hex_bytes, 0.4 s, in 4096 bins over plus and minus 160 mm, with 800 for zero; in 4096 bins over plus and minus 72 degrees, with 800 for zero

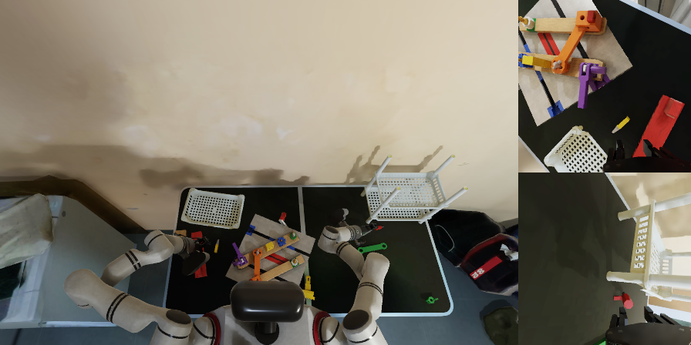R 509 1260 432, 75 59 30, 55 -81 21, 31. L -223 1170 326, 25 94 23, -76 34 -55, 33. Camera 1329, 0 87 50, 100 0 0

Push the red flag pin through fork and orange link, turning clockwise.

7F97E086D7E97F180B7F478186B8138377F07AA75B
